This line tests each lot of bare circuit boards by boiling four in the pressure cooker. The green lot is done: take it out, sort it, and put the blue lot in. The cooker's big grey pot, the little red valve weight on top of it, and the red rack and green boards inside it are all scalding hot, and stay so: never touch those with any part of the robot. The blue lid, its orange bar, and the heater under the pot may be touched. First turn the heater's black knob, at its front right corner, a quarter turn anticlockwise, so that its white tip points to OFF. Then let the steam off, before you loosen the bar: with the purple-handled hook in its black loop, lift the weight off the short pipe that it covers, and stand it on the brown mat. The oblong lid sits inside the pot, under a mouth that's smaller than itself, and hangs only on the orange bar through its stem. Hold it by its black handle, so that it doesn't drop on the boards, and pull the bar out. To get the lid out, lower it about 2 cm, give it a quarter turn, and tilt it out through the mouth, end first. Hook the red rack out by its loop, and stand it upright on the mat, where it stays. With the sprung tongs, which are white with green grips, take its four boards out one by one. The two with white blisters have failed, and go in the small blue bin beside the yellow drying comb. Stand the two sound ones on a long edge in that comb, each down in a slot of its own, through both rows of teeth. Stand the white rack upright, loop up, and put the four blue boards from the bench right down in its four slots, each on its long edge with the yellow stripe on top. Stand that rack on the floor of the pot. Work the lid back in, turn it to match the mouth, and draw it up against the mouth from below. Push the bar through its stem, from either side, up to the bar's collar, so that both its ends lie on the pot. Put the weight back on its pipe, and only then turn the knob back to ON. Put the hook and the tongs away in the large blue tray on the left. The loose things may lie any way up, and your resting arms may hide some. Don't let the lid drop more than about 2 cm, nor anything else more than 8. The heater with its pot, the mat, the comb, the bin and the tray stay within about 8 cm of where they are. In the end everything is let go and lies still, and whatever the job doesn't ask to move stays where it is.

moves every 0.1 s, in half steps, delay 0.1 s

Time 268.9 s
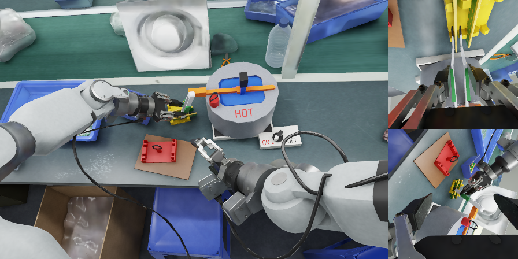C563 R483663314441560553460420545094e589555259 L469692368568565534478474594026e403582280

L502500500500500500506
hold
L502482500
L500466500
L498450500
L496448499
L467460499498500508500
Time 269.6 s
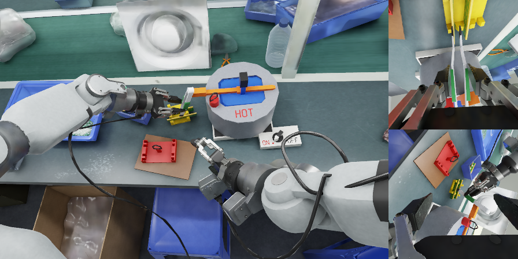C563 R483663314441560553460420545094e589555259 L469686368568566533478475594026e403579278

L440472502497500516500
L436480505496500518500e517470489
L436480505496500518500e522470492
L430482503496500518500
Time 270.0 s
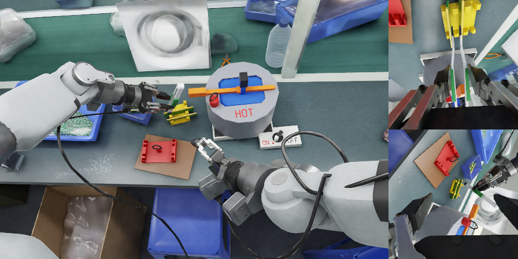C563 R483663314441560553460420545094e589555259 L460681367562573531481476595026e404574275

L425482506496498518500
L425484504496498520500
L423486504495498522500
L427486505496500520500e524482503
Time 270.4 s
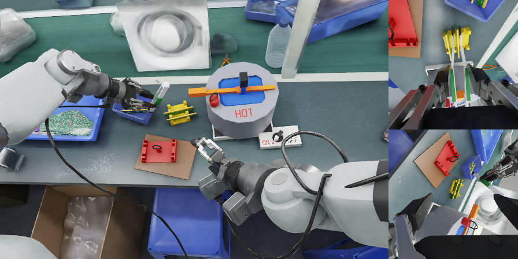C563 R483663314441560553460420545094e589555259 L446678367552581528484477596026e407570274

L425490504496500520500e527486508
L421494504496498520500
L423494504496498520500
L423496504496500520500
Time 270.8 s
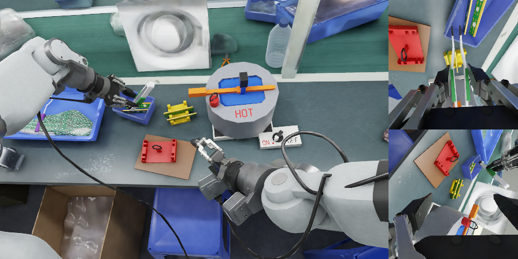C563 R483663314441560553460420545094e589555259 L432677368541588525487479597026e411568275

L423498504496500520500
L426502501494498519500
L426502501494498519500e527500518
L422500502495500522500e528502520
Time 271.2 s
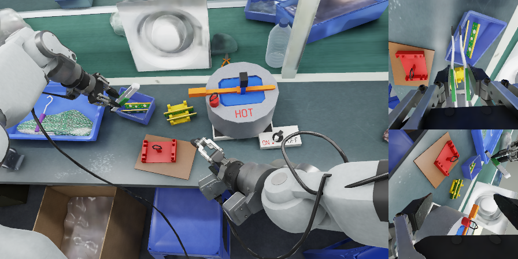C563 R483663314441560553460420545094e589555259 L418677368529593521489481598026e413568277

L420500501495500522500
L422500500494500519500
L422502502494500519500
L426502503496500520500
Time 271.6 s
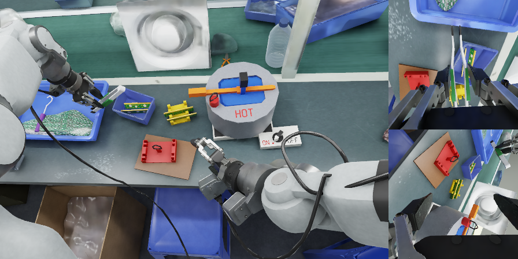C563 R483663314441560553460420545094e589555259 L403677368516597517492484598026e417570281

L426502501496500520500
L424502500493500521500e519518525
L424504500494498519500e521522527
L426510501494498519500
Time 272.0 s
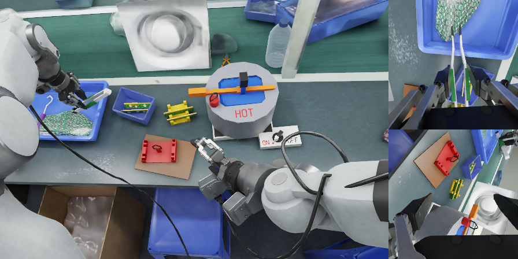C563 R483663314441560553460420545094e589555259 L389678368503599514494486599026e419573285

L425516498494500519500
L429522499494500519500
L431524499496500520500
L431530499496500520500
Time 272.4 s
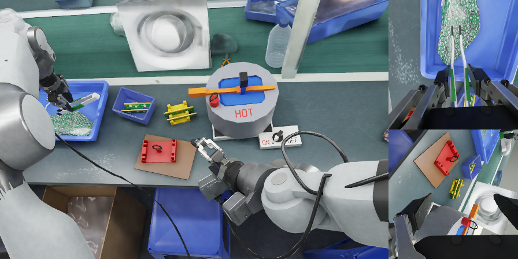C563 R483663314441560553460420545094e589555259 L375682368490599510495490599026e420579290

L433532500494500517500
L433532500494500517500
L431532498494500517500e505550526
L435536498494498517500e505552526
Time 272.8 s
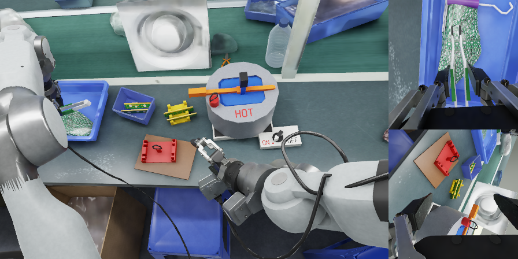C563 R483663314441560553460420545094e589555259 L362689368479597506496493600026e420588294

L437540499494500517500
L459554499497500512500
L476564499499500506500
L491570496
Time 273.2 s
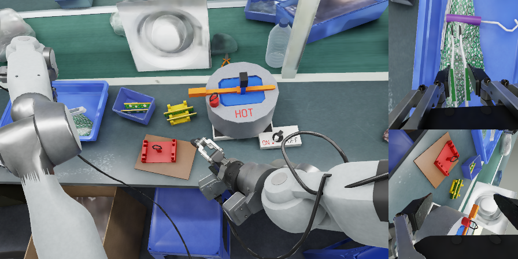C563 R483663314441560553460420545094e589555259 L353698368470595504497495600026e420598298

L496570499
L500550500
L498530500
L498510502502500500524
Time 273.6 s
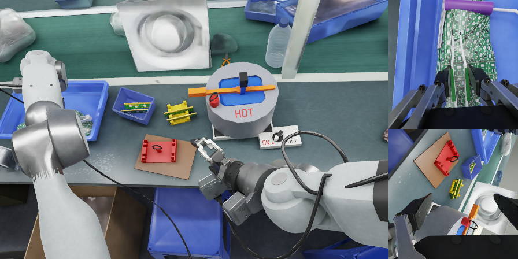C563 R483663314441560553460420545094e589555259 L352710368469595503497496600026e419605300

L498504500502500500524
L498500498500500500516
Le507504504
hold
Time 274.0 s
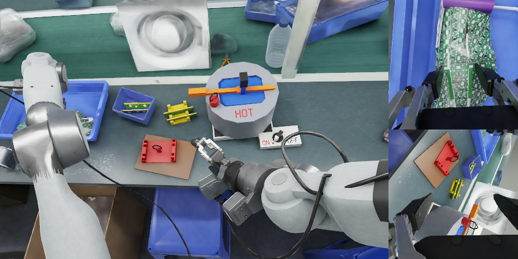C563 R483663314441560553460420545094e589555259 L352711368470595504497495600049e419605300

L494498499
hold
L500462500
L500422498
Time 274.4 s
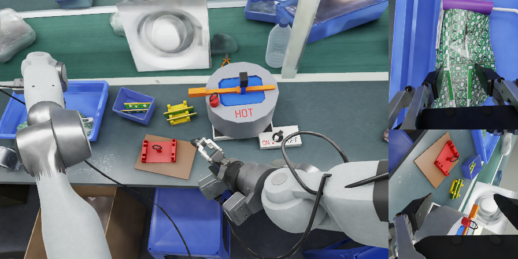C563 R483663314441560553460420545094e589555259 L352710368469595504497495600049e420604300

L499396506
L501396506
L500438502
L499474504
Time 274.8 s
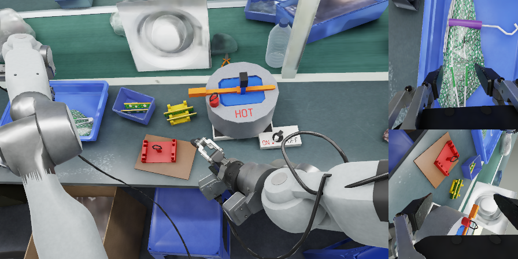C563 R483663314441560553460420545094e589555259 L352692368469595504497495600049e421596298

hold
hold
hold
hold
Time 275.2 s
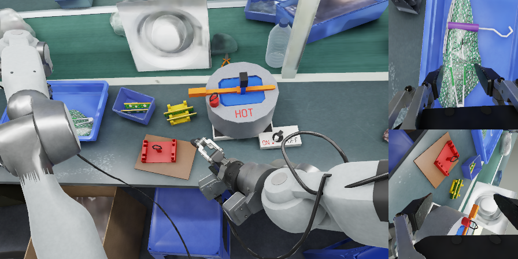C563 R483663314441560553460420545094e589555259 L351691368469595504497495600049e421594297

hold
hold
hold
hold
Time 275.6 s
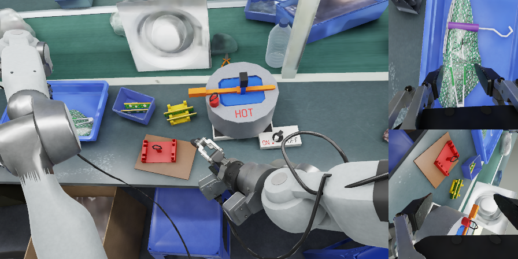C563 R483663314441560553460420545094e589555259 L352691368469595504497495600049e421594297

hold
hold
hold
hold
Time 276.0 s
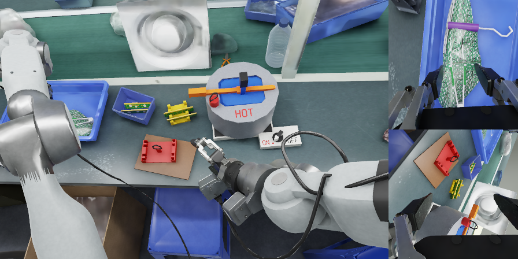C563 R483663314441560553460420545094e589555259 L352691368469595504497495600049e421594297

hold
hold
hold
hold
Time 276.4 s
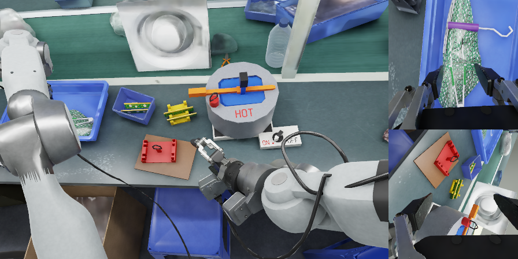C563 R483663314441560553460420545094e589555259 L352691368469595504497495600049e421594297

hold
hold
hold
hold
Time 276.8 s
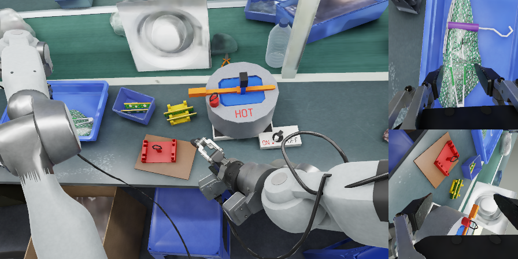C563 R483663314441560553460420545094e589555259 L352691368469595504497495600049e421594297

done
